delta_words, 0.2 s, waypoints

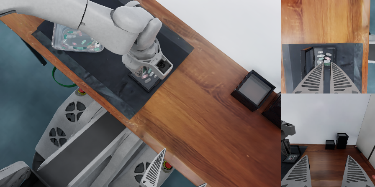R 105 904 37, 62 37 69, 75 -2 -66, 118. L 6 1036 347, 2 100 2, -67 3 -74, 18. Camera 1097, 0 97 25, 100 0 0

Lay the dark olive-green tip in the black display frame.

L right 9 down 3 near 10 ccw 1 close 1
